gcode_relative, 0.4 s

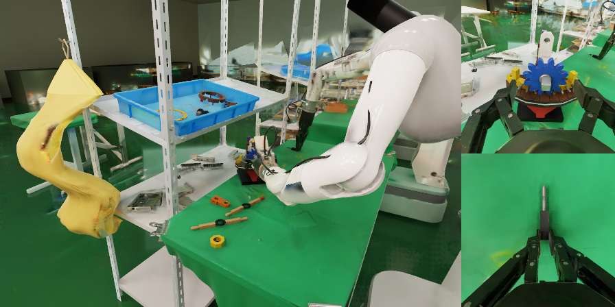R 418 -498 14, 18 -3 -98, -19 -98 0, 13. L 443 32 136, 58 -79 -18, -79 -60 11, 85. Camera 2 988 551, 47 -81 -35, -86 -51 0

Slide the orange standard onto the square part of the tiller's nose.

T1 G91 G1 X0.0 Y0.0 Z0.0 A0.0 B0.0 C0.0 S0.0
T2 G91 G1 X-14.0 Y23.4 Z4.5 A7.0 B-3.2 C-3.8 S85.9
